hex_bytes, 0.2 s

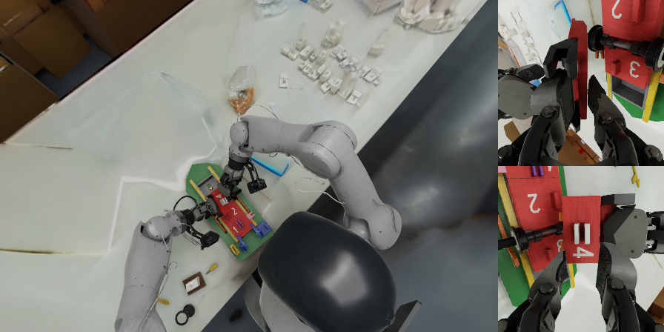R -80 963 201, -30 68 -67, -63 -66 -40, 30. L -131 987 150, 64 65 41, -58 76 -29, 8. Camera 1186, 0 95 30, 100 0 0

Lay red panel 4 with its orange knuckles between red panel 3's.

800800800800800800C078027F88087D280C859FFF
